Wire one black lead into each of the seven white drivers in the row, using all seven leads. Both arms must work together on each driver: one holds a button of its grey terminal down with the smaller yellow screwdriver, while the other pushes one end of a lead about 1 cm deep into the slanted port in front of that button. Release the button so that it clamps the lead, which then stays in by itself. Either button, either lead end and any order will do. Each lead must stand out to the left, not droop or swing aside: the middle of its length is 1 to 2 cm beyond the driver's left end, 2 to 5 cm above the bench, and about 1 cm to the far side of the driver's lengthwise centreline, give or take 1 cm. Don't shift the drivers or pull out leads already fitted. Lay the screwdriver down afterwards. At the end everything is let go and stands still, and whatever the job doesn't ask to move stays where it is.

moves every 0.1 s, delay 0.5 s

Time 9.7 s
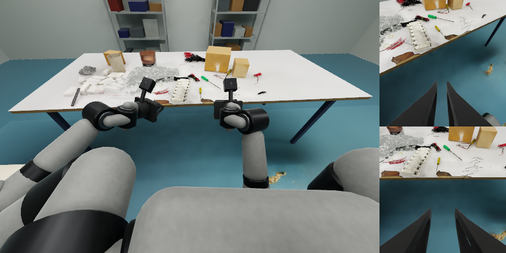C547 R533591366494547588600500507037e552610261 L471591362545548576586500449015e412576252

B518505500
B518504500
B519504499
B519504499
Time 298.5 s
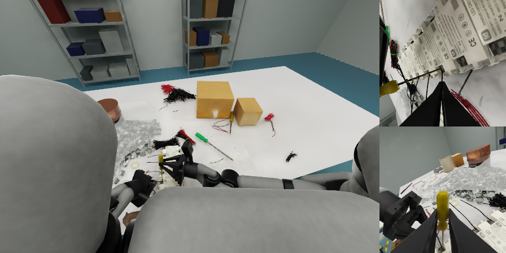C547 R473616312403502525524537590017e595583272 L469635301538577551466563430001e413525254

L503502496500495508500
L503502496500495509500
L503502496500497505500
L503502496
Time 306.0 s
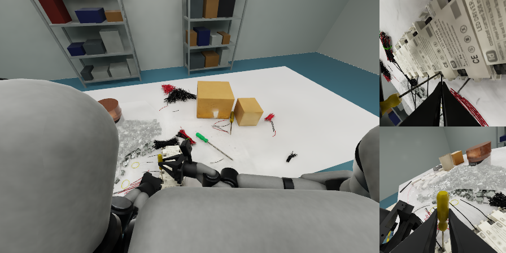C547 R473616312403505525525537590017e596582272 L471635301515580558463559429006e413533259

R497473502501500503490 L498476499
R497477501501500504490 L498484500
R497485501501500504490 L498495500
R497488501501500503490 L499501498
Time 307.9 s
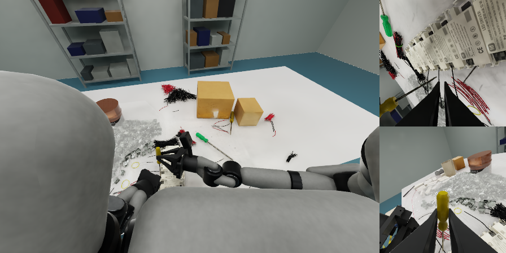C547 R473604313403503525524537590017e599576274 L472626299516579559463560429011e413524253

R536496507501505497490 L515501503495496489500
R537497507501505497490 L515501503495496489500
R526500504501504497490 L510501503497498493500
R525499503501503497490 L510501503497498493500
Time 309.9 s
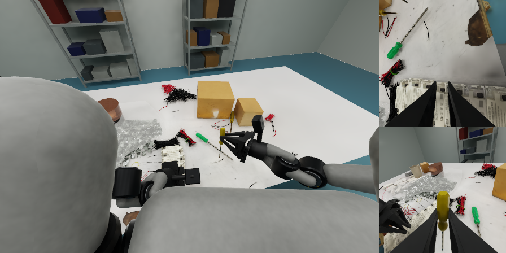C547 R532593326417513555556521580017e620533254 L500625302555575537510538408018e414534263

R530497510502505497490 L529503497496493493500
R537496513502506497490 L539502493495494491500
R526498509501504497490 L525503495496495494500
R525498508501504497490 L524503496496495495500
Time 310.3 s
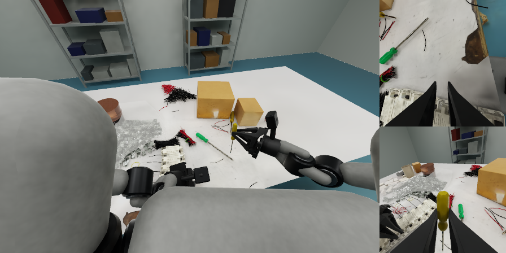C547 R543591330422515560562517576017e620527251 L510625300559572536518532407018e416542268

R530497510502505497490 L528504496495493494500
R537495513502506497490 L538503491494493491500
R525498508501504497490 L526504491495495494500
R525497508502504497490 L525503493496495494500
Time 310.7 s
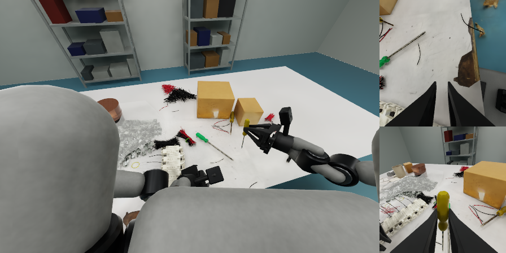C547 R554589334426516566568514572017e619523248 L522626298563568537527525407018e419555271

R531496510502505497490 L529502497496494493500
R538495513502506496490 L538502493494493491500
R525497508501504498490 L525503495496495494500e523537477
R524497507501504498490 L522509499497495496500
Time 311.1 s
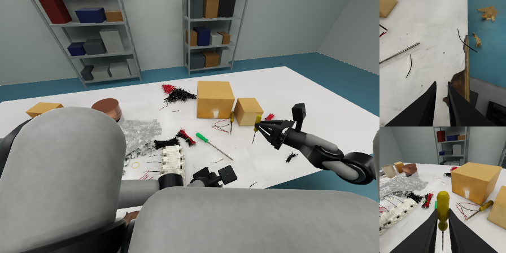C547 R564588337431516570572511568017e619520247 L532626296565566537535517408018e422571267

R530496509502505497490 L527514499496495496500
R537495512502506496490 L534512500496495495500
R526497508501504498490 L527514506498496497500e533529478
R514499504501502499490 L519517510499497499500e528523477
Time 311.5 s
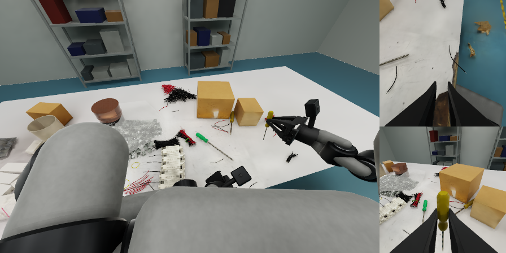C547 R576586341437517575577506563017e618517246 L544625294569561538542508410018e431586261

R508499502 L515519504497499500500
R507500502500501499490 L513516502
R507501502 L509512507e516511487
R506501502 L507510505e515510482
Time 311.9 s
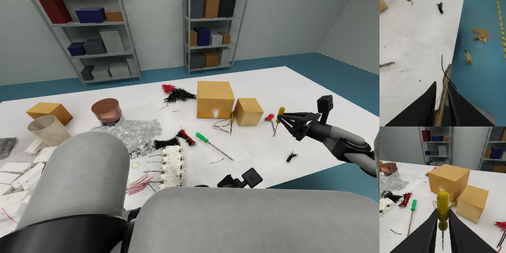C547 R588584344443518580582502558017e618516245 L556629295571558540548502412018e442597255

R505501501 L505510501
R502501500 L505510501
R502502500 L503511504
R502502500 L504511503
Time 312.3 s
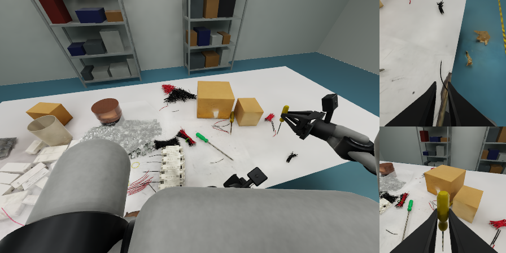C547 R590583345444517581582501557017e618516245 L561634297571558539548502412018e449602250

R502502500 L504510504
L502508503
R501502500 L501506501
L500505501
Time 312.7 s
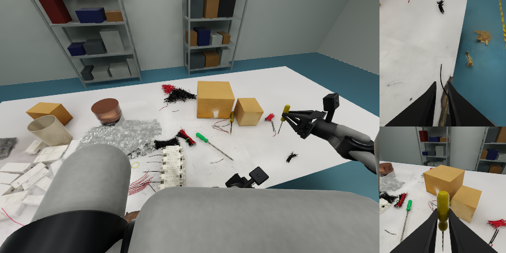C547 R591583345444517581582501557017e618516245 L563636297571559539548501412018e453604247

L499505501
L499505501
L499505501
L499505500
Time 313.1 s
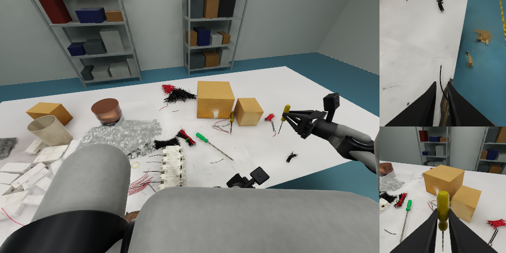C547 R591583345444517581582501557017e618516245 L564637298571559539548501412018e454605247

L499503500
L500502500
hold
hold
L502505502
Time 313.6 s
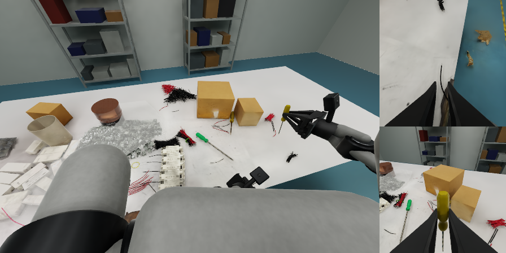C547 R591583345444517581582501557017e618516245 L564638298571559539548500412018e454605247

L503508504
L504507505
L503503504
L503504503
L503506502
L502505502
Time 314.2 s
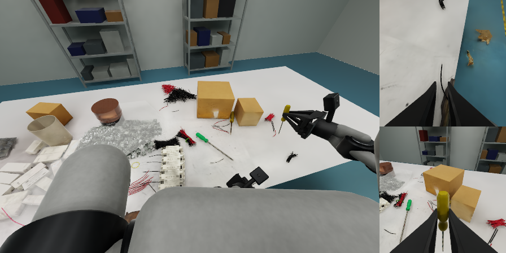C547 R591583345444517581582501557017e618516245 L565640299570560539548500412018e455605247

L502503501
L501505501
L500506500
L499506500
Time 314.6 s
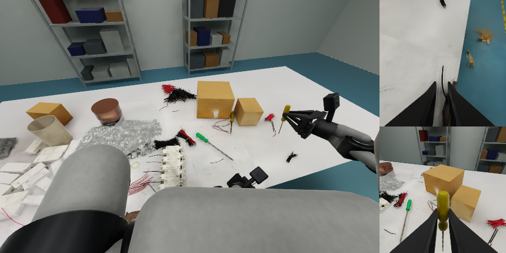C547 R591583345444517581582501557017e618516245 L566642300570560539548500412018e456606248

L499506500
L498505499
L498505499
L498505499
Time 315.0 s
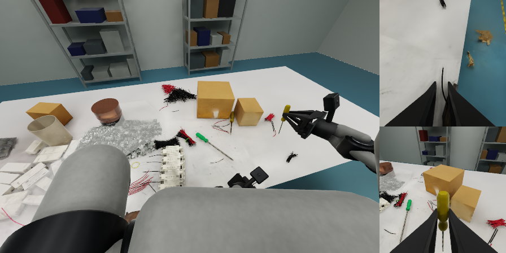C547 R591583345444517581582501557017e618516245 L567642301571559539548500412018e457606248

L499504500
L499504500
L499504500
L499504500
L499503500
L499503500
L499503500
L499503500
L499503500
L499503500
L499503500
L499503499500499500495
L499503499500499500495
L499503499500500500494
L499503498499500500495
L499503498499500500495
L499503498499500500495
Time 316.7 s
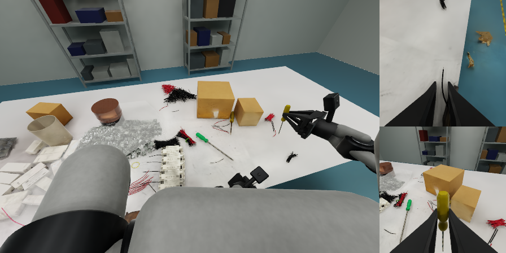C547 R591583345444517581582501557017e618516245 L567642301571558540549500413017e457606248

L499503497
L500503497
L500503497
L500503497
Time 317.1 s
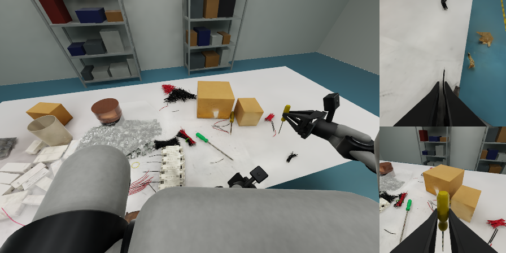C547 R591583345444517581582501557017e618516245 L567642302571558540549500413004e457606247

L500500497
L500497497
L500491497
L500486498
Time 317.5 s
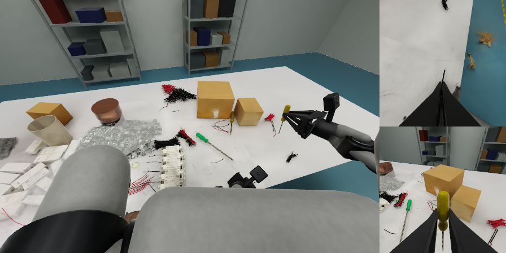C547 R591583345444517581582501557017e618516245 L567642302571558541549500413002e457606247

L494478500
L489469502
L488473505
L489482505e492499494
L491487504e494500492
L494487503
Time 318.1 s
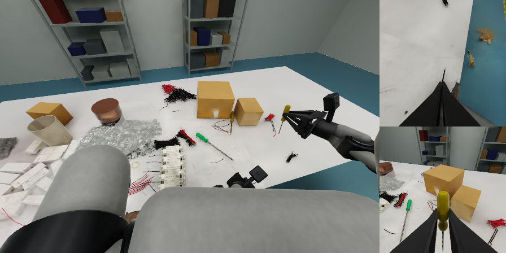C547 R591583345444517581582501557017e618516245 L565641300570561538549499413002e456606247

L495489503
L495489505
L495488504
L495488504
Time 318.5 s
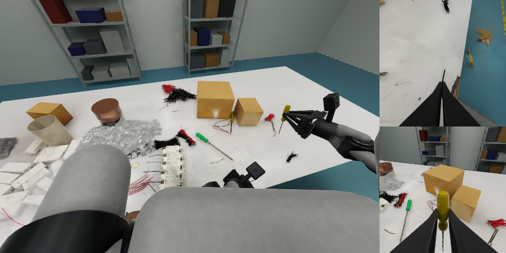C547 R591583345444517581582501557017e618516245 L560634301570560539549499413002e452604247

L498489504
L500491503
L502490503
L503490503
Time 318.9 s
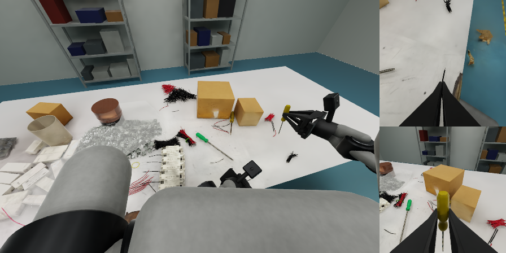C547 R591583345444517581582501557017e618516245 L557633301570560539549500413002e450604245

L503490503
L503491503
L503494502
L502497501
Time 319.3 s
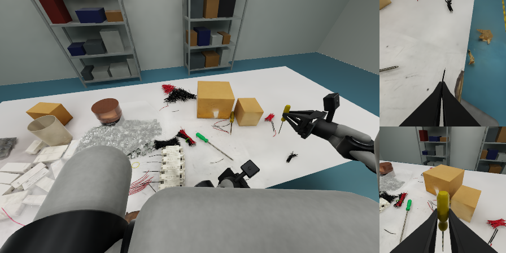C547 R591583345444517581582501557017e618516245 L556633301569560539549500413002e449603245

L501498501
hold
hold
hold
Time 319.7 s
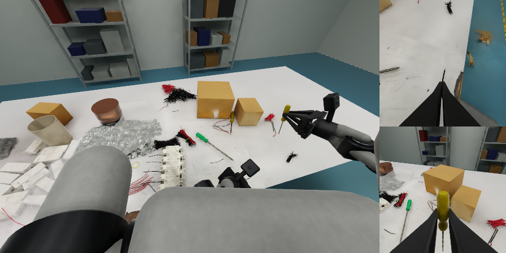C547 R591583345444517581582501557017e618516245 L556632301570560539549499413002e449603245

L493498499502501502500
L486495498503503503500
L474494497504504506500
L466495493505506509500
L466495493505506509500
R496502498 L465499494505505509500
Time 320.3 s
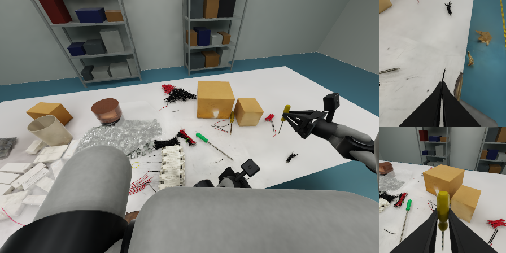C547 R591583345444517581582501557017e618516245 L556631302571559539549499413002e448603245

R491502496500499500490 L463500494505505509500
R489503495500498501490 L458499499507505510500
R492502496 L472500503506503507500
R484503492499497501490 L473501501505503506500
